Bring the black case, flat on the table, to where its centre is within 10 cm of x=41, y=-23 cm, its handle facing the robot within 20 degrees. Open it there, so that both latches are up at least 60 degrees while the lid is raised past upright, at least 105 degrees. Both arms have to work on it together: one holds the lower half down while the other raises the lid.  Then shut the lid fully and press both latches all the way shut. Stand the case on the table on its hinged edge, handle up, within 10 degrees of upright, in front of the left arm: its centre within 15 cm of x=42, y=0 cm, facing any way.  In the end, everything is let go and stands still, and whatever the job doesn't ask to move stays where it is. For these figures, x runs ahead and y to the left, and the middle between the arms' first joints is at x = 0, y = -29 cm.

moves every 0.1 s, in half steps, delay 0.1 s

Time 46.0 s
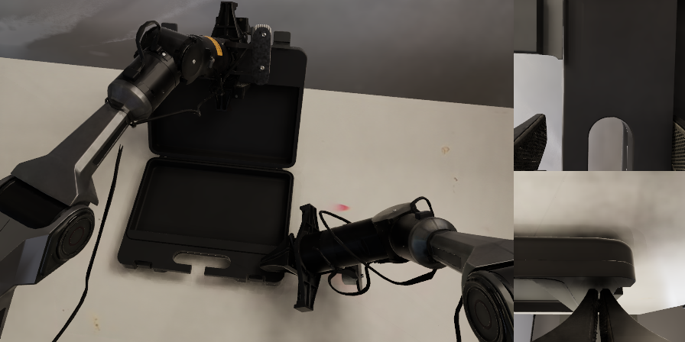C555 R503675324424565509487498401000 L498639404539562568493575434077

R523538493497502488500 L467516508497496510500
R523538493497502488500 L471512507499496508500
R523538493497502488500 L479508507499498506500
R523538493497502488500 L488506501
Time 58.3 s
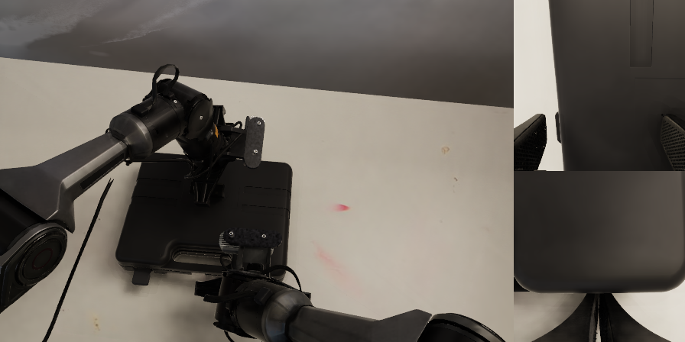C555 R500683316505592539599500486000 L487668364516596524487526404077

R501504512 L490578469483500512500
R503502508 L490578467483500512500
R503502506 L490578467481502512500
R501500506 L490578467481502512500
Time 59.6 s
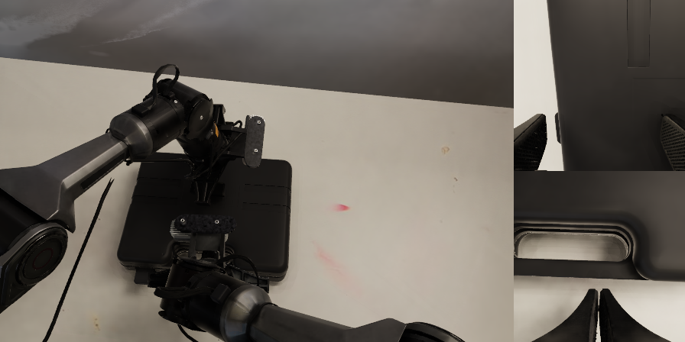C555 R483673318500591541600502494000 L487668364516595525487527405077

R417500478494482497500 L490578465481502512500
R413500478496484496500 L490578467481502512500
R417500478496486496500 L490578465481502512500
R417512476496490496500 L490578465481502512500
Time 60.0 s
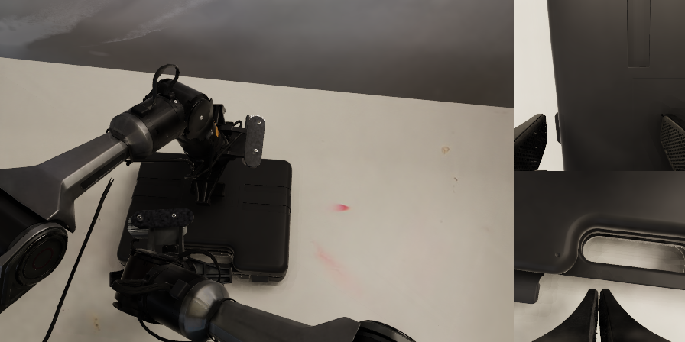C555 R469672319497591541600502502000 L487668364516595525487527405077

R417524476494494497500 L490578465481502512500
R430526474494496497500 L490578465481502512500
R459544473493496495500 L490578465481502512500
R483560472496496496500 L490578465481502512500
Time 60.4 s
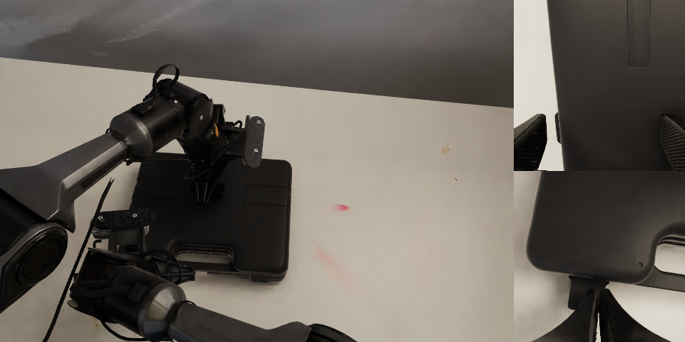C555 R457675319496591541600502505000 L487668364516595525487527405077

R491564475496498496500 L490578465481502512500
R495564478 L490578465481502512500
R498560480496498496500 L490578465481502512500
R500556482496496496500 L490578465481502512500
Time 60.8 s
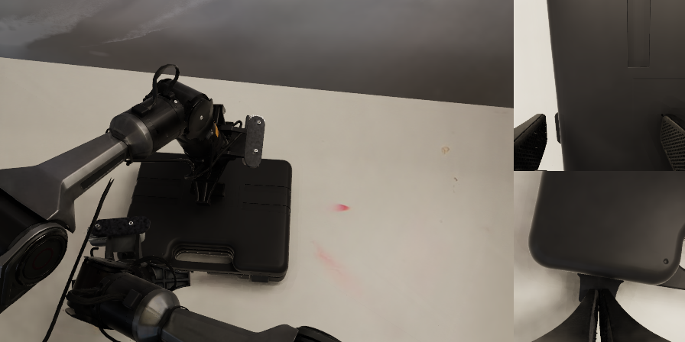C555 R456679319496591541600502505000 L487668364516595525487527405077

R503554488495496495500 L490578465481502512500
R507550493495498493500 L488578465481502512500
R510536501495500493500 L488578465481502512500
R509514509495500495500 L488578465481502512500
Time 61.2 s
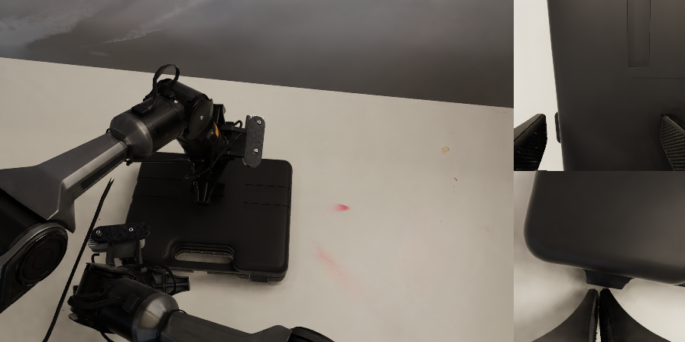C555 R455683319496592540600502506000 L487668364516595525487527405077

R508504513 L488578465481502512500
R510504515 L488578465481502512500
R510502513 L488578465481502512500
R509500511 L488578465481502512500
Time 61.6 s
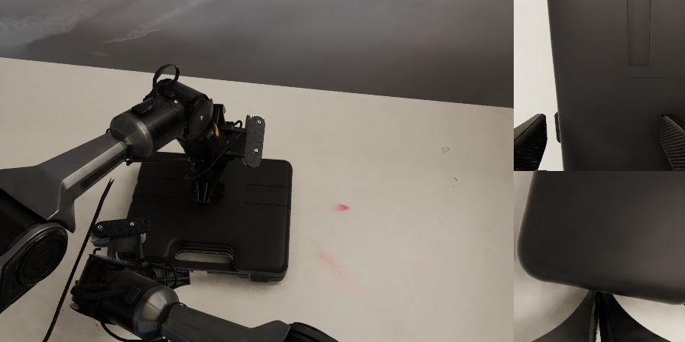C555 R455684321497592539600501507000 L488668364516595525487527405077

R510500517 L488578465481502512500
R510500515 L488578465481502512500
R510500513 L488578465481502512500
R509500511 L488578463481502512500
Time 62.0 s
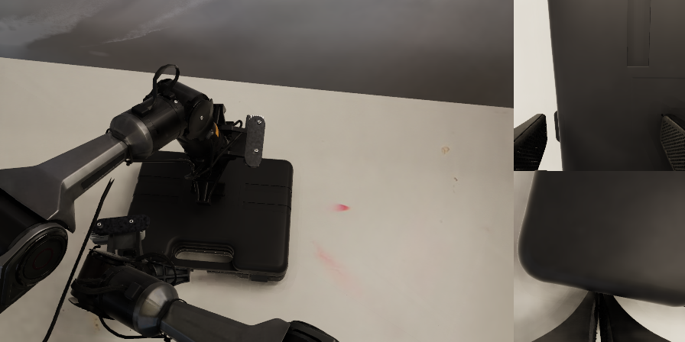C555 R455684321497593538600500507000 L488668365517595526487528405076

R509502511 L488578463481502512500
R511502511 L488578463481502512500
R511502509 L488578463479502513500
R509502507 L488578463479502513500
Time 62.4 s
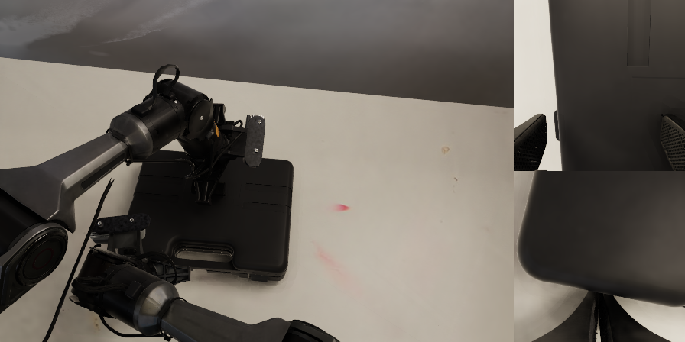C555 R455684322497593538600500507000 L488668365517595526487528405076

R509502507 L486578463479502513500
R509502507 L488578463481500512500
R511478475 L488538481481500512460
R513456442502500500500 L488496499481500512460
R535452435502494502500 L484486482479500507469
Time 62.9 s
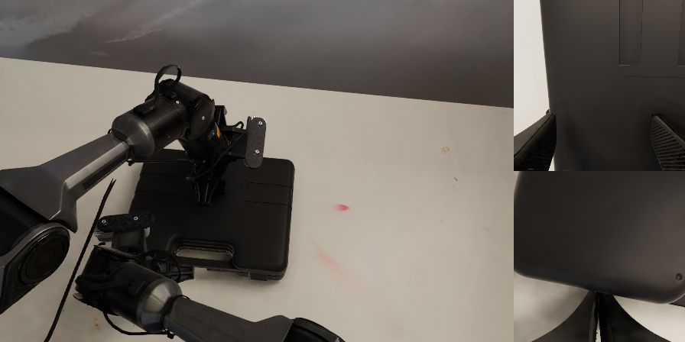C555 R458683322499593538600498506000 L488669364515596522487524404054

R541456435503488506500 L483474462482502498489
R540470443503486506500 L484470454485500492500
R543482451501486506500 L488480435484500486500
R548484460501486506500 L489492421484500484500
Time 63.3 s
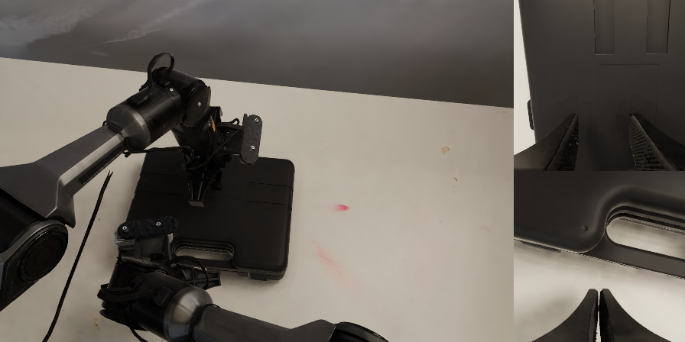C555 R469677317499592539600498509000 L485665359515598513486515402033

R554484465501488506500 L487502411482500484500
R557484467503486506500 L490504413486500482500
R557484467502484504500 L490502415488498481500
R557486467502484504500 L490502417488498481500
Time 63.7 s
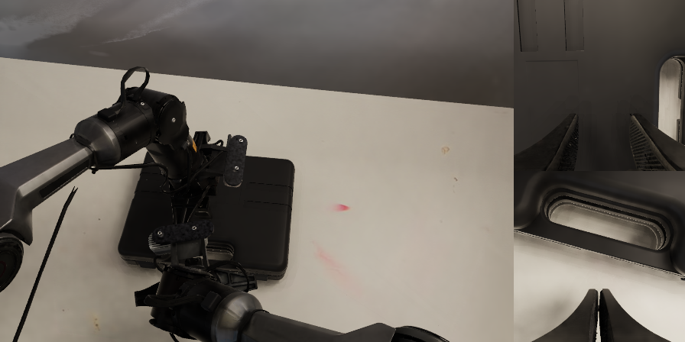C555 R481674314496591540599499513000 L483665344522597503487506401033

R559486469502486504500 L492516418486498482500
R563486474502488504500 L492530412484500482500
R563486474500488504500 L494540414484500484500
R563486470500484504500 L498528448493500489500
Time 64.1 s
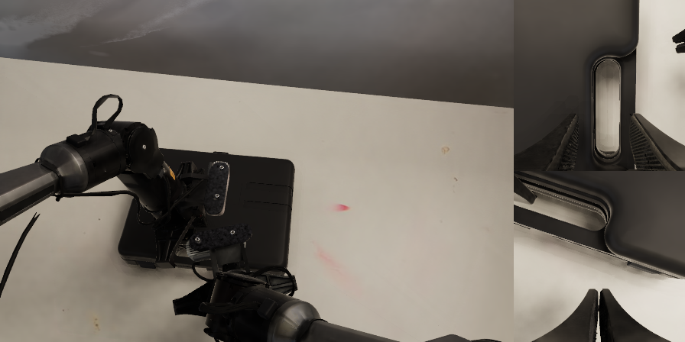C555 R494672313493591541598499518000 L480667330531595495489499401033

R563486468502484504500 L501512478499498492500
R557488469502484504500 L504502498
R557488471502484504500 L504500502
R559486471500484504500
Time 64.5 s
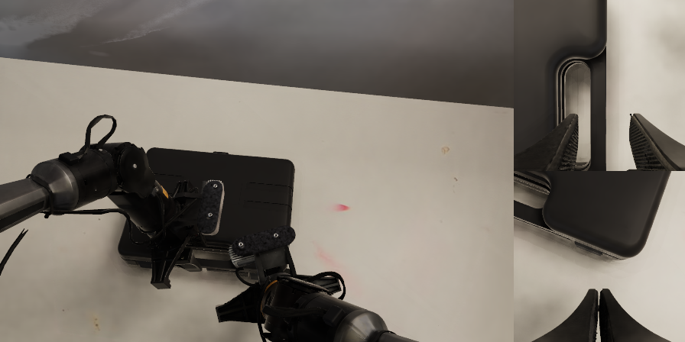C555 R507670311491590542597499524000 L480669325535594494489498401033

R555486471500486504500
R555480467499488506500
R551476468499490506500
R547474468499492506500
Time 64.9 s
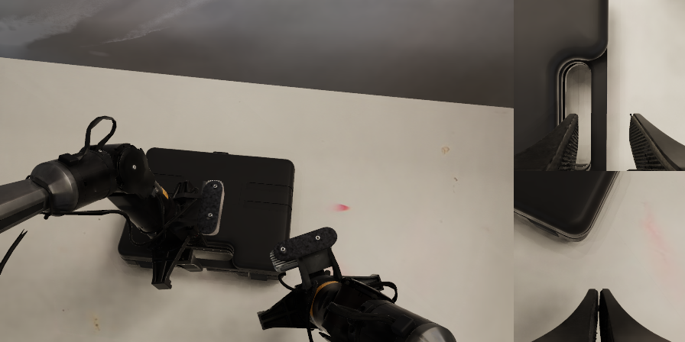C555 R520667309488590543596499529000 L480669325535593494489498401033

R523482473499494506500
R517484474498496504500
R513484472
R515486472
